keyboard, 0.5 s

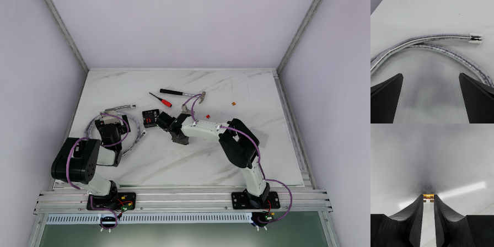R -5 923 447, 14 88 45, 96 0 -29, 16. L -334 881 523, -27 21 94, 96 6 26, 84. Camera 945, 1 86 50, 100 -1 0

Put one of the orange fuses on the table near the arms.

R> a1 r5 w1 i1 z39
